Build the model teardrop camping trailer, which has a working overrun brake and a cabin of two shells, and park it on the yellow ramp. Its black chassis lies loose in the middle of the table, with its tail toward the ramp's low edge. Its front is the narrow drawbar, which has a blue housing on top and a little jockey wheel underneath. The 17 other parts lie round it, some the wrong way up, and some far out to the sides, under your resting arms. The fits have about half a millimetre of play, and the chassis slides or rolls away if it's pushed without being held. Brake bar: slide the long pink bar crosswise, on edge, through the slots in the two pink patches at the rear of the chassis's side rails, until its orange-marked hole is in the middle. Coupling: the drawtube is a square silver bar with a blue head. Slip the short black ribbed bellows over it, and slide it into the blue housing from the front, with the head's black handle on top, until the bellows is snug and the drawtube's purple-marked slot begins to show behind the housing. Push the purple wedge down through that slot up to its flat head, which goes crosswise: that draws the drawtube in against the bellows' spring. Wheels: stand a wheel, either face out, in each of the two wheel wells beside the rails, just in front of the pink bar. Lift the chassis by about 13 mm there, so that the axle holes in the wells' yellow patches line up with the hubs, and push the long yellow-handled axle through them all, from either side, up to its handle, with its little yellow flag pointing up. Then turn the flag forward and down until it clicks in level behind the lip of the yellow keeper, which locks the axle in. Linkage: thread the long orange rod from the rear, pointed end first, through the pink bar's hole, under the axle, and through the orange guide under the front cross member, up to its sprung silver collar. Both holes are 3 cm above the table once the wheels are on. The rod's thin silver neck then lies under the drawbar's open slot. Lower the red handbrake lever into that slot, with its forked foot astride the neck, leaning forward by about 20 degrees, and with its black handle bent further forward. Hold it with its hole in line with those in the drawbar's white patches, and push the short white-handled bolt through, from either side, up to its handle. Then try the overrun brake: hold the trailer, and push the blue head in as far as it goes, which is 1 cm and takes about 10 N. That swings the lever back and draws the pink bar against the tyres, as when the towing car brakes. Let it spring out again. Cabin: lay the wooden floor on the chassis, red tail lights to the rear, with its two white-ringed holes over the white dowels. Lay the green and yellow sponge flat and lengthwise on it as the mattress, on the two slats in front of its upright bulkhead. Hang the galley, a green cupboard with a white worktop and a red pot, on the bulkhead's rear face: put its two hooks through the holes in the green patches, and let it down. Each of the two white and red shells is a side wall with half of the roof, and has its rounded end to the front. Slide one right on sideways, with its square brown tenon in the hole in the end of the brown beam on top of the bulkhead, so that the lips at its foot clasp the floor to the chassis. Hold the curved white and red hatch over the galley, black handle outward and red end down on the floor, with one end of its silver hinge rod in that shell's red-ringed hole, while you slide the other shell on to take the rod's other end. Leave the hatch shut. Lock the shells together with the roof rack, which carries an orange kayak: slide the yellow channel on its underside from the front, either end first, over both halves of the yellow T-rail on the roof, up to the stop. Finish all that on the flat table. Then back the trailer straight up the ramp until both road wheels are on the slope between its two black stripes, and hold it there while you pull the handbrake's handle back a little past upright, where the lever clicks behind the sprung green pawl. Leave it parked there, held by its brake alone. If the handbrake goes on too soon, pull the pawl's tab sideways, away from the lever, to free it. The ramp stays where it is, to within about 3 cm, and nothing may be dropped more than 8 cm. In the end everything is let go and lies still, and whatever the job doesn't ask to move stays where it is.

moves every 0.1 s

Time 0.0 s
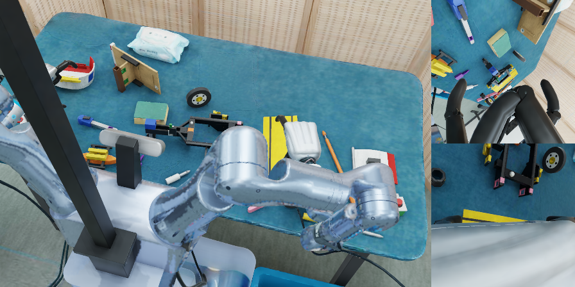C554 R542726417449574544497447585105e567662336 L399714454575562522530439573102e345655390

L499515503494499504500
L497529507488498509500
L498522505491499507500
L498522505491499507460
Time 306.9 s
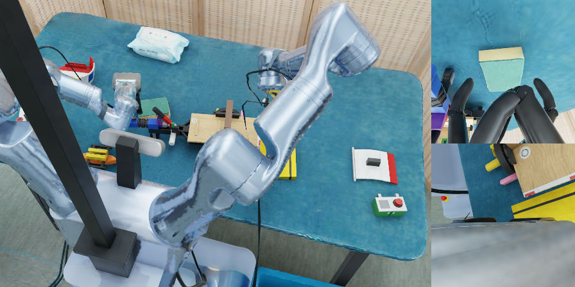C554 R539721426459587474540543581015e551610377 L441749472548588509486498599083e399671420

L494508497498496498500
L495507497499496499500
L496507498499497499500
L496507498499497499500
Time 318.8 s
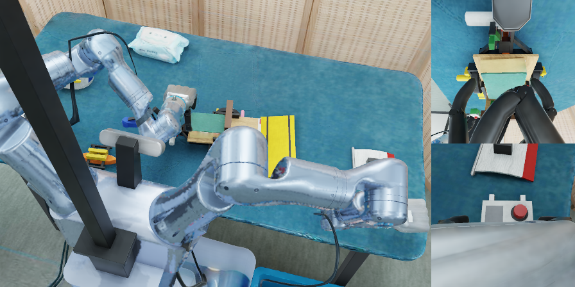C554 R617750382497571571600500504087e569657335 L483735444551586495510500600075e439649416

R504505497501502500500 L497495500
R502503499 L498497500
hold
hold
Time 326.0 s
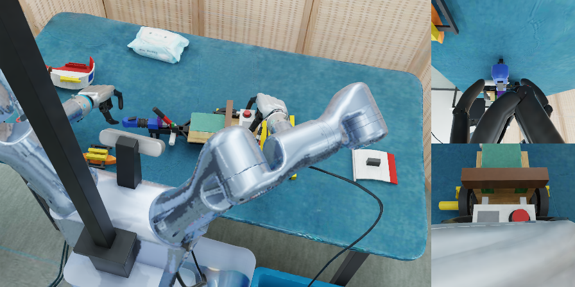C554 R522735442431572509511498599073e563646368 L429740451570571494509500600050e376653423

R496500503500498499490 L496504494500500499500
R497499502 L498503496
L499502498
hold
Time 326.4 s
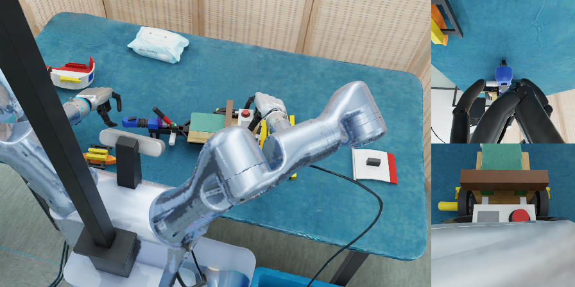C554 R521735442431572508510498599073e563646369 L428741450571571494509500600050e375655422

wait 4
L507507500
L512512499
L511509499
L507505500
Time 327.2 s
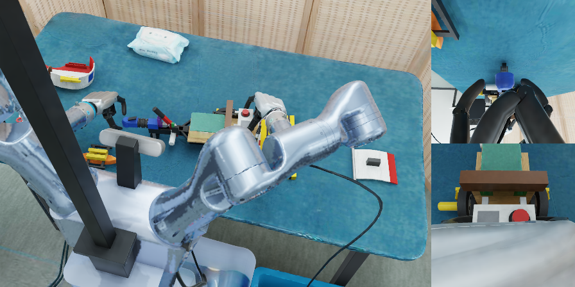C554 R521735442431572508510498600073e563646369 L431745449571571494509500600050e378658422

L507505500
L508506499
L507506500
L504503501
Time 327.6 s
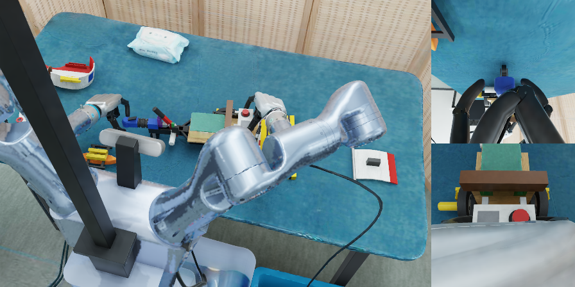C554 R521735442431572508510498600073e563646369 L434747449571571494509500600050e380661422

L503501500500501500485
L503501500500501500485
L503502500500501500494
L503502500
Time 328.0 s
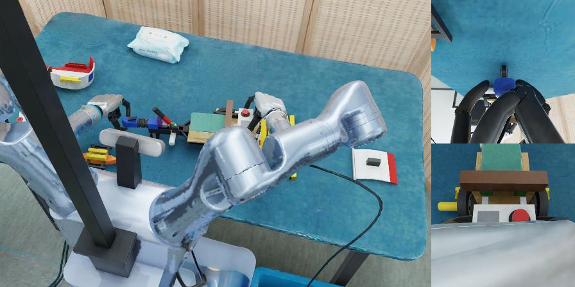C554 R521735442431572508510498600073e563646369 L434748449571571493510500600036e380661422

R497501500 L502501500500500500465
R495502500 L502500500500500500465
R492503499500499500490 L501500500500500500477
R494503499 L501500500500500500477
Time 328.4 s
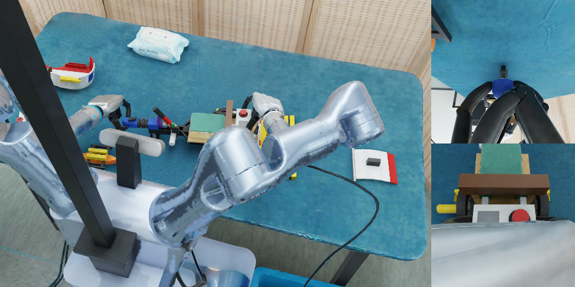C554 R520735443432573508509497600073e563646369 L435748449571571493510500600027e381661422

R497502499 L501499500500500500477
hold
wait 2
R498501500500499500490
R495501500500498501490
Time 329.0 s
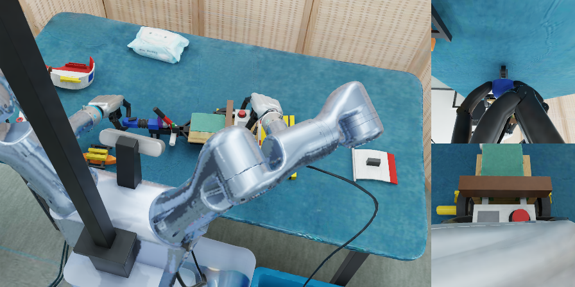C554 R519736442432573508509497600073e562647370 L435748449570571493509500600027e381662422

R493501500
R492500501
R490500501
R489499500
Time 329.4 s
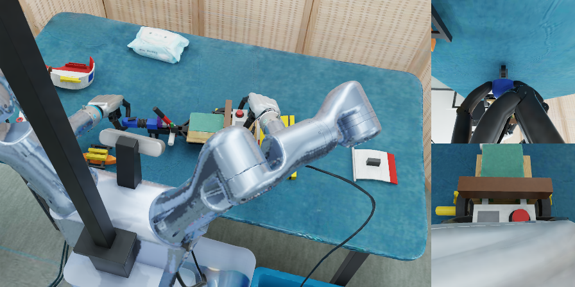C554 R517736443432573507508497600073e562647370 L435748449570571494509500600027e381661422

R500500500500500500490
R500500500
hold
R497500499
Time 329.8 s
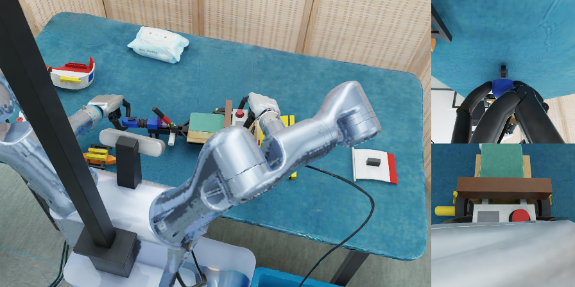C554 R518736443432573508508497600073e562648370 L435748449570571494509500600027e381661422

R497500499
R497500500
R499500499
R500500499
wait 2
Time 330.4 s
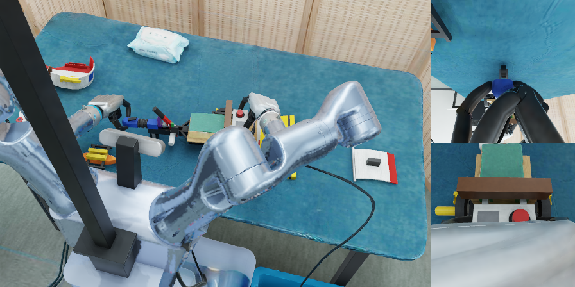C554 R518736443432573508508497600073e562647370 L435748449570571493509500600027e381661422

hold
hold
R497499499499499501490
R495499498499498502490
R493499498
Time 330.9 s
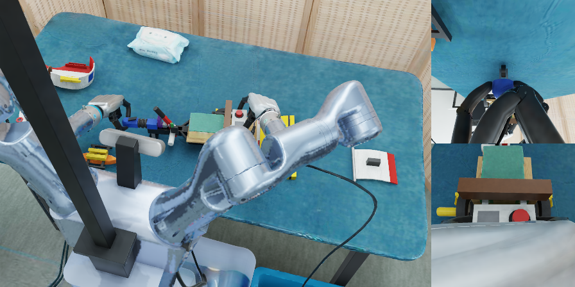C554 R517736442431572506507498600073e562647370 L435748449570571493509500600027e381661422

R492499499
R493501500 L498501501
R491501500 L498501501
R493500499
